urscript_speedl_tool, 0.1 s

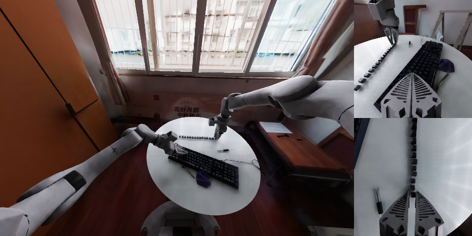R 327 612 588, 1 100 9, 7 -9 99, 21. L 59 589 425, 77 64 8, 9 1 -100, 0. Base. Camera 633, 0 57 82, 100 0 0

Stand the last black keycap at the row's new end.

speedl(in_tool([0.000, 0.000, 0.000, 0.02, 0.01, 0.03]), a=5) # right
rq_move(211) # right
speedl(in_tool([0.000, 0.000, 0.000, 0.00, 0.00, 0.00]), a=5) # left
rq_move(255) # left
set_base([0.000, 0.000, 0.00])
